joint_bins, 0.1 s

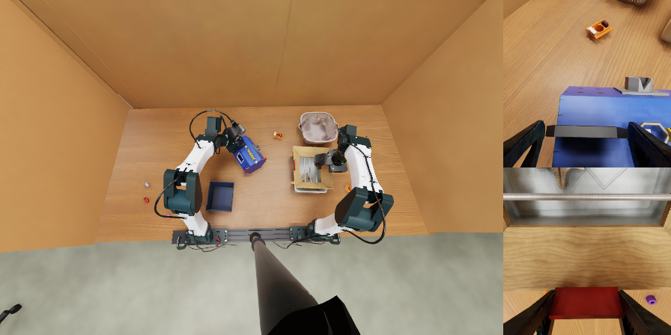R joints -15 98 78 -67 9 -102, 299 -359 129, 1 -18 -98, 100 -6 3, 50. L joints -9 110 79 -24 36 39, 450 78 130, 37 -66 -66, -86 -51 3, 65. Camera 19 35 896, 35 -1 -94, -2 -100 0

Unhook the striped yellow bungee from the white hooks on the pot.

128 128 128 128 128 128 24 128 128 128 127 128 129 179
